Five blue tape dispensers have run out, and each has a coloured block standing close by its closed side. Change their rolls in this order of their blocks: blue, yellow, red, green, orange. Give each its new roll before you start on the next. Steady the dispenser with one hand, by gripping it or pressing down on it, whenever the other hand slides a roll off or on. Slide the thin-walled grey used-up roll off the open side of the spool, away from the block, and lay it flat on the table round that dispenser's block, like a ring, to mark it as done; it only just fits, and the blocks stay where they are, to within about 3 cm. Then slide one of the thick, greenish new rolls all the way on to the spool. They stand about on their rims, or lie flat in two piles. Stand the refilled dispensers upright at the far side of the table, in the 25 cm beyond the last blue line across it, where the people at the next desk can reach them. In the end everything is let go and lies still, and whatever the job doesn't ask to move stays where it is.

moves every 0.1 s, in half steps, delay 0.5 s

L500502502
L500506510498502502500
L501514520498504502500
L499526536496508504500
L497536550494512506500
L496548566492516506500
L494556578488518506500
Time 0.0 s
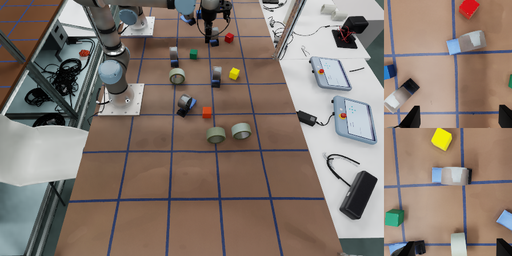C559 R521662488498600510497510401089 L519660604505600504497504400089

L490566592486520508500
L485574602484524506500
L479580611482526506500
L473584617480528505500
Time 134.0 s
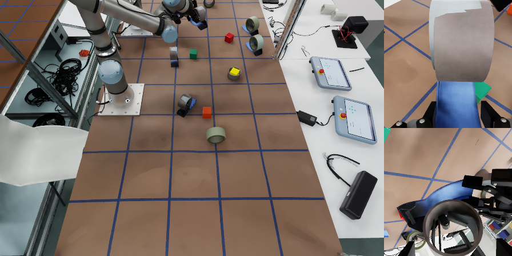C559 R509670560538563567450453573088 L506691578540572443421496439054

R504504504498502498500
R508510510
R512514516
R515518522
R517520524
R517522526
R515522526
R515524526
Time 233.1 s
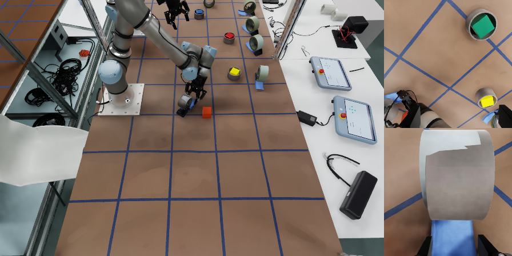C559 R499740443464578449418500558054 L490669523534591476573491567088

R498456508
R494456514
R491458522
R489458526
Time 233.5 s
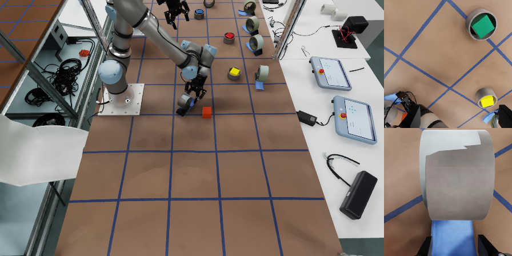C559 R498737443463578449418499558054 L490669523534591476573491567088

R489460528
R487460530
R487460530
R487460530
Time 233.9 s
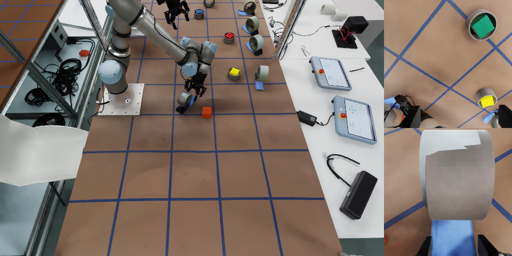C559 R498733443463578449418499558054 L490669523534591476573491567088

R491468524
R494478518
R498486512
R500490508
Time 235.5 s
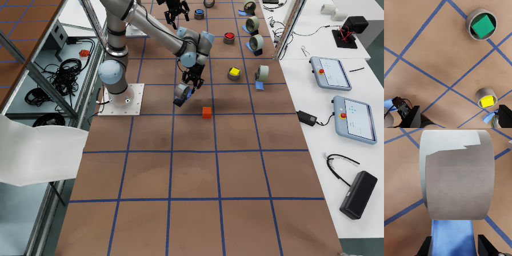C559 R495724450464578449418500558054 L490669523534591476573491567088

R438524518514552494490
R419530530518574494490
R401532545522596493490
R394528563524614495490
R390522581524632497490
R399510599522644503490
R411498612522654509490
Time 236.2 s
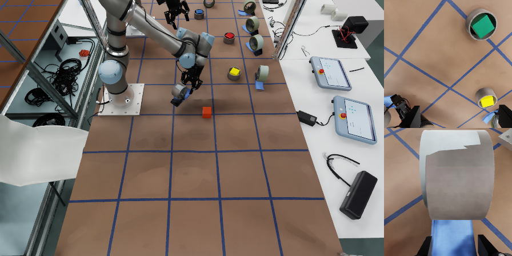C559 R491725451460580456425499566054 L490669523534591476573491567088

R431484622522660517490
R455470625523662525490
R479456623525660531490
R501446614525652535490
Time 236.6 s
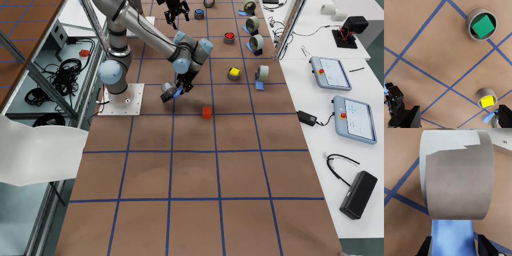C559 R479729457449585484461493592054 L490669523534591476573491567088

R519442600525642539490
R532440583525628539490
R540444565525610537490
R539452547523588531490
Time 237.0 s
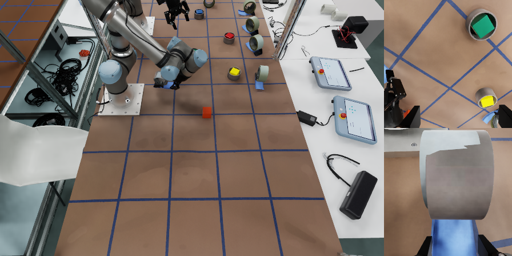C559 R469728471448581527525484595054 L490669523534591476573491567088

R531464531517564524490
R521476519510542516490
R512486510506524510490
R506492506504512504490
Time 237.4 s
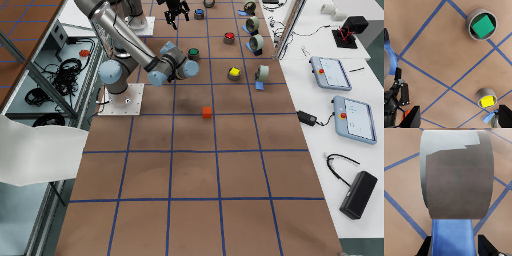C559 R471720485467568565581484557054 L490669523534591476573491567088

R502496502502506502490
hold
hold
hold
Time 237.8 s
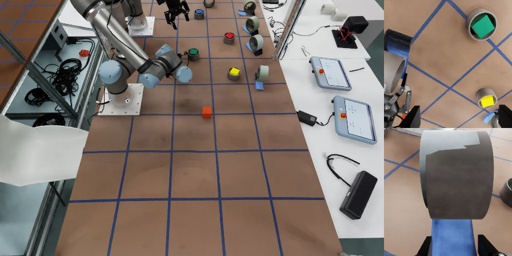C559 R475716488479562576593489535054 L490669523534591476573491567088

hold
hold
hold
L500500498
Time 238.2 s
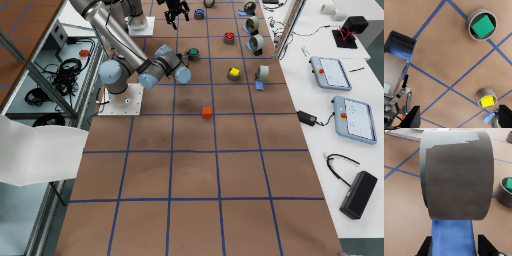C559 R475716489481560577594490531054 L490669523534591476573491567088

L500504496502506502500
L500508492506512504500
L502514486510522506500
L501518480514530510500
L501524476518540512500
L501530472520548515500
L501534468521556519500
L499538464521564523500
L497542462521570525500
L495542460519576530500
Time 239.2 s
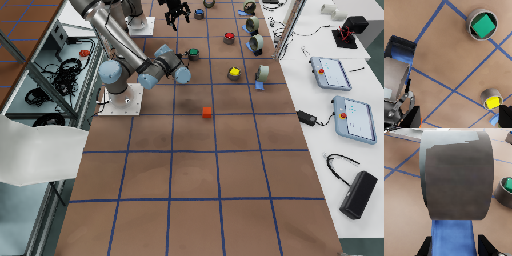C559 R475716489481560578595490531054 L489670521530593477579490561088

L493544460517582532500
L491544460513584534500
L487542460509588536500
L485542460503588540500
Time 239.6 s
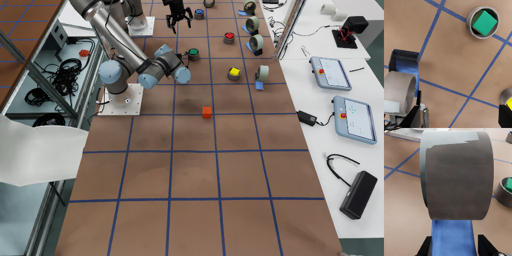C559 R475716489481560577595490531054 L489674518518596480591492541088

L483538460499588542500
L481536462493588544500
L479532463489586544500
L479528465483584544500
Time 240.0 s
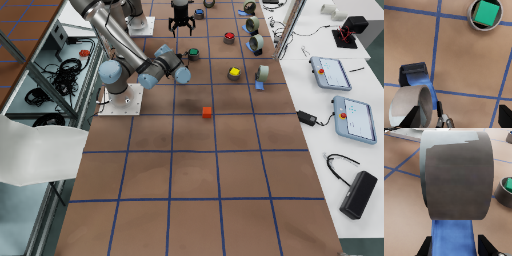C559 R475716489481560577595490531054 L489680513499599484600502509088

L477526467479578545500
L477522467475574545500
L479518469471568545500
L479514471469564543500
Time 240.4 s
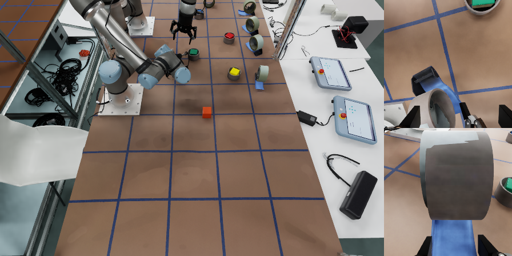C559 R475716489481560577595490531054 L486685507475596490592521468088

L481512472469558541500
L483510474469550539500
L485508476469544535500
L487506480471538531500
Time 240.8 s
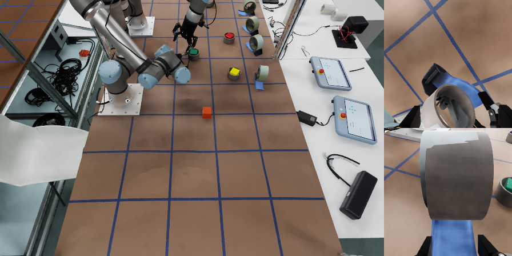C559 R475716489481560577595490531054 L484688504457590494575531441088

L490504482473532527500
L492502484477526523500
L494500488480520519500
L496500492486514514500
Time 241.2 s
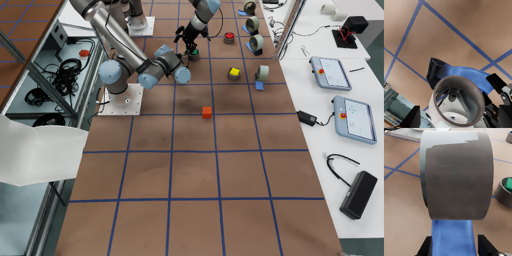C559 R475716489481560577595490531054 L481690500441580496552534421088

L498500494490508508500
L500500498494504506500
hold
hold
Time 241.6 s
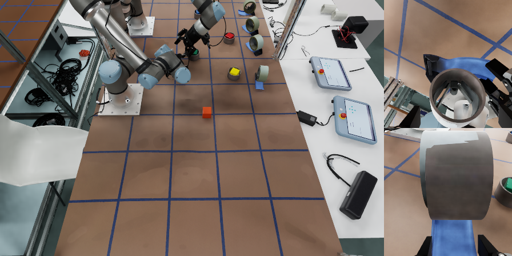C559 R475716489481560577595490531054 L480690498431572496536529411088

hold
hold
hold
hold
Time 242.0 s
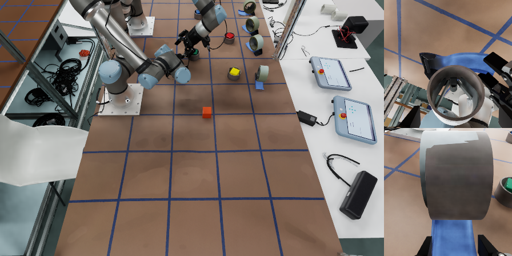C559 R475716489481560577595490531054 L479690497428569496530527409088

hold
L490508500
L480514503502502500500
L474520503
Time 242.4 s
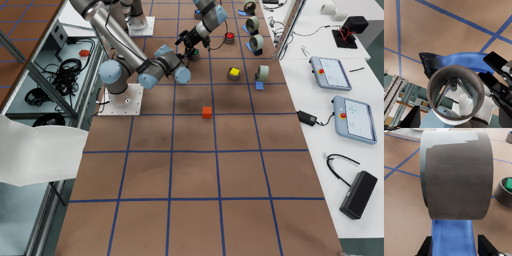C559 R475716489481560577595490531054 L479690497427568496530526408088

L470520501
L470522501
L470524499
L470524499
L470524499
L470522499
L470522499
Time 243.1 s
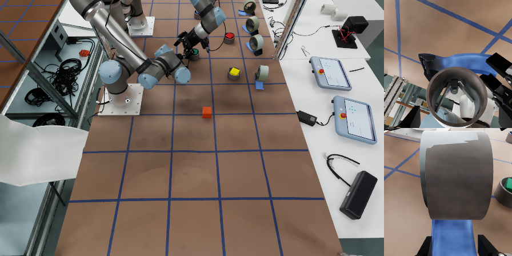C559 R475716489481560577595490531054 L477693498427568497530527408088

L472520499
L474518499
L478514499
L482512498
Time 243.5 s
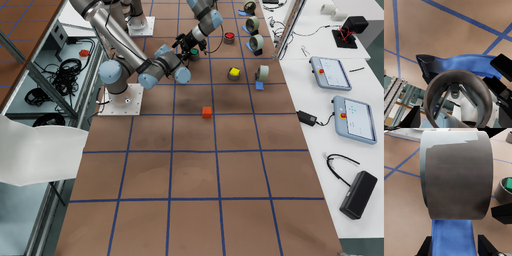C559 R475716489481560577595490531054 L474696498427568497529527408088

L486508498
L488506498
L490502500
L492502500
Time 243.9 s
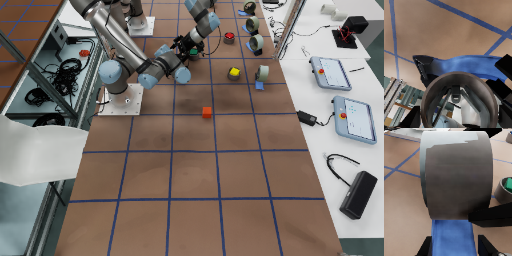C559 R475716489481560577595490531054 L471699497427568497529527408088

L494500500500500500460
L496500500500500500460
L496500500500500500460
L496500500
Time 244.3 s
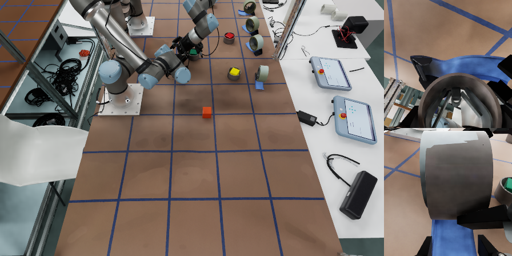C559 R475716489481560577595490531054 L469700497427568497529527408088

L494500500498500500460
L494502500498500500460
L496500500500500500460
hold
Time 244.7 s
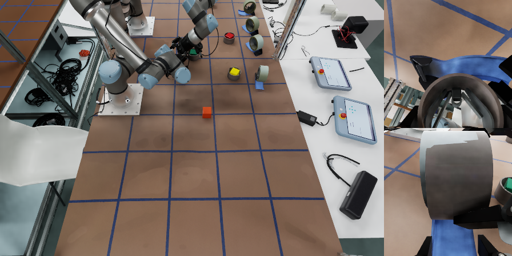C559 R475716489481560577595490531054 L469700497427568497529527408084

L508494500
L518490504
L528490505
L536492509
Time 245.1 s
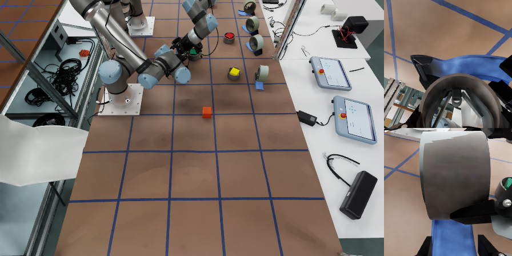C559 R475716489481560577595490531054 L468701497427568497529527408080

L540494511
L540496513
L542496513
L542498513
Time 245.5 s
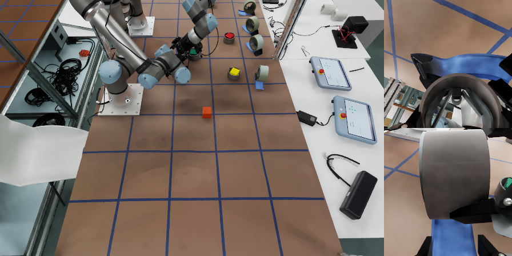C559 R475716489481560577595490531054 L469700497427568497529527408080

L542498513
L542498513
L536488511
L528478509
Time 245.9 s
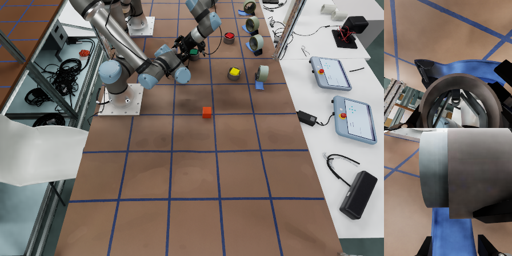C559 R475716489481560578595490531054 L473699499427568497529527408080

L522470507
L518464506
L520464507
L524464511
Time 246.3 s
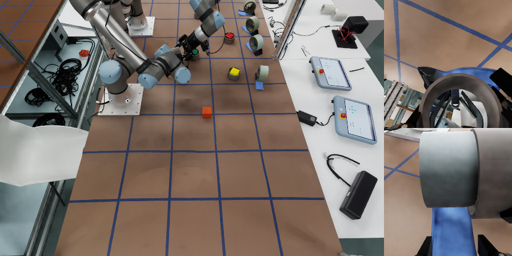C559 R475716489481560577595490531054 L478699500427568497530527408080

L528466513
L532468515
L532470515
L534470515
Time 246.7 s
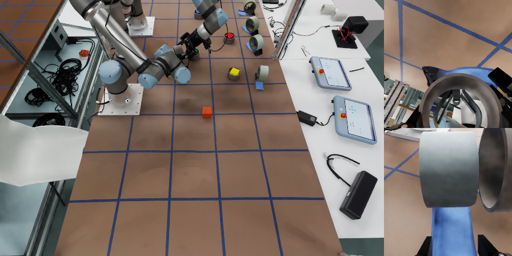C559 R475716489481560577595490531054 L481695501427568497530527408080

L534470517
L534470517
L534470517
L532470517
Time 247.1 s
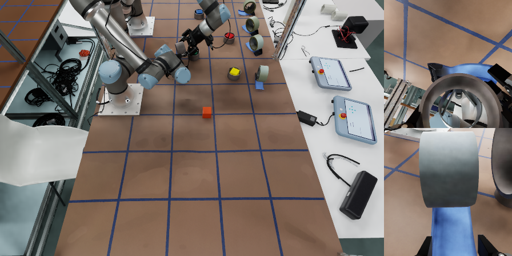C559 R475716489481560577595490531054 L484691502427568497530527408080

L532470517
L532470517
L534470517
L534470517
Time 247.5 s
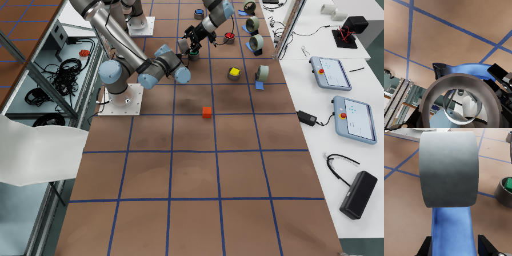C559 R475716489481560577595490531054 L488687504427568497530527408080

L534470517
L534470515
L526478511
L518484508
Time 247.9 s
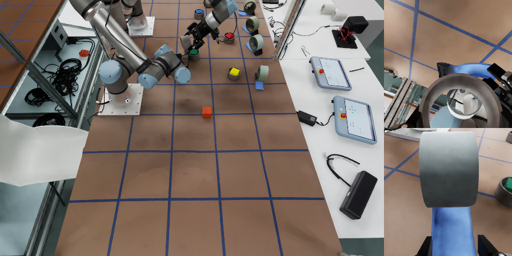C559 R475716489481560577595490531054 L492683506427568497530527408080

L510492506
L504496504
hold
hold
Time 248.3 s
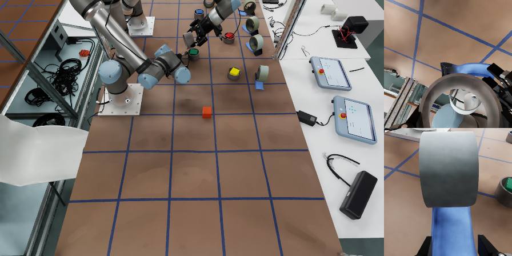C559 R475716489481560577595490531054 L496680508427568497530527408080

hold
hold
L504504496498502500490
L512510486492504498490
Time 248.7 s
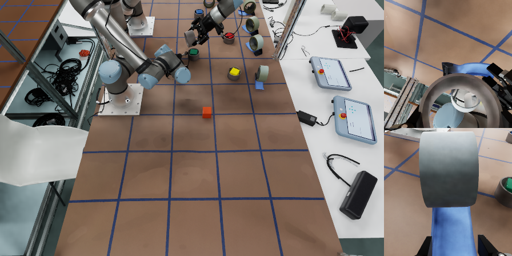C559 R475716489481560577595490531054 L498678509427568497530527408080

L523520471484510492490
L537532453474518489490
L550544431463526481490
L564556408453534475490
L573566390443542470490
L583576372435550466490
L586584356429558460490
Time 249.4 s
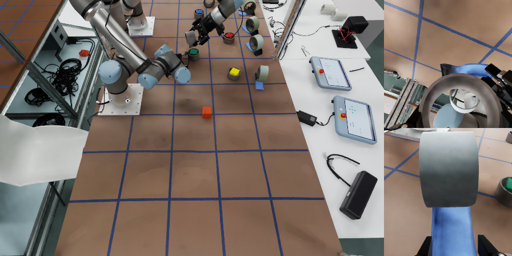C559 R475716489481560577595490531054 L499679508428569496528524407080

L588588344425564456490
L586590334421572450490
L581590326419578446490
L575590322416582440490
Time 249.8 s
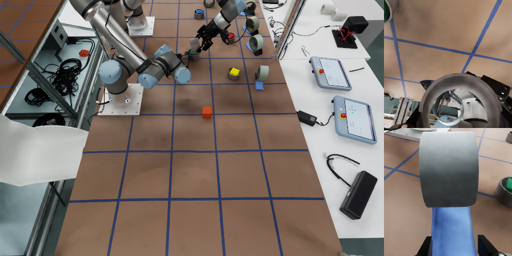C559 R475716489481560577595490531054 L506686498434574492517505402080

L565586318418586438490
L553582321418588434490
L541576325422590432490
L527570331424590430490
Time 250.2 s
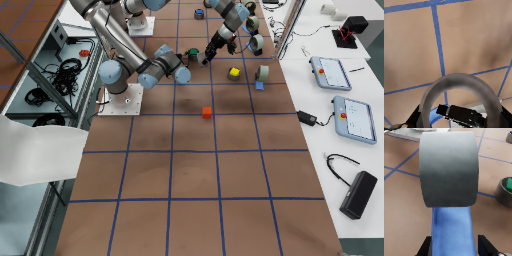C559 R475716489481560577595490531054 L517696480444582484489474404080

L514562342428590428490
L502556352432586428490
L488548364436582430490
L479540381442578432490
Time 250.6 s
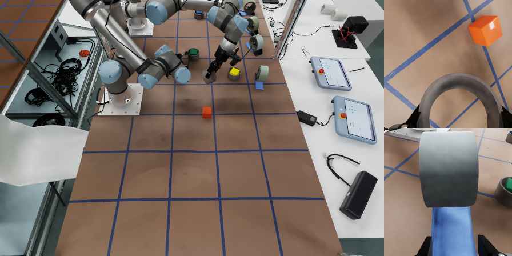C559 R475716489481560577595490531054 L527708456460587470445451433080

L471532395446572435490
L468526409452566439490
L466520423459556445490
L466516437467548453490
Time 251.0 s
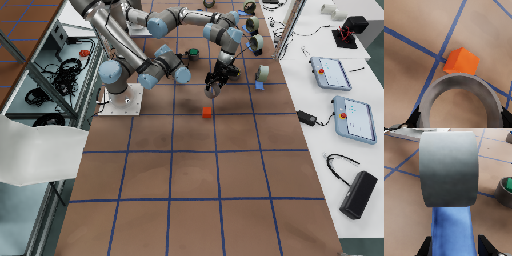C559 R475716489481560577595490531054 L529715440471586458416456468080

L469510451473538461490
L475506465481526472490
L483504478488518482490
L490502486492510490490
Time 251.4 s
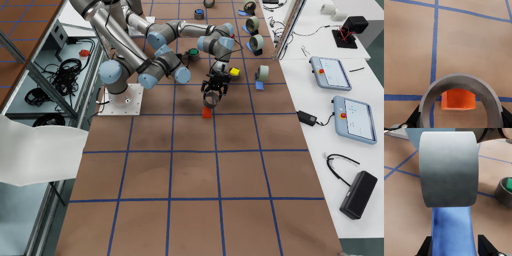C559 R475716489481560577595490531054 L526719425480581445402481508080

L494500492496506494490
L496500494
L496500496
L496500498
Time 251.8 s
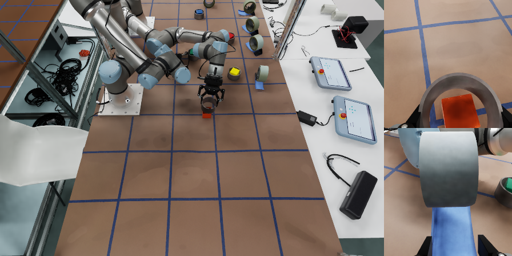C559 R475716489481560577595490531054 L523721420483578440403497522080

hold
hold
hold
hold
